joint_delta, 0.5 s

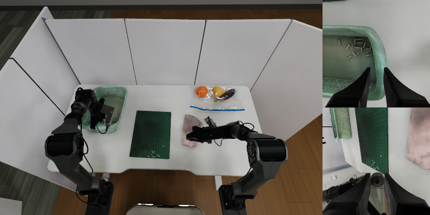R joints 1 96 -37 73 55 -47, 256 -120 121, 9 80 -60, -8 -59 -80, 21. L joints 8 97 -71 0 65 103, 327 333 160, 5 -1 -100, -99 12 -5, 19. Camera -131 -2 993, 54 3 -84, 3 -100 -2

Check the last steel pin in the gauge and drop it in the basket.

R500500500500500500479 L505503497505510504501
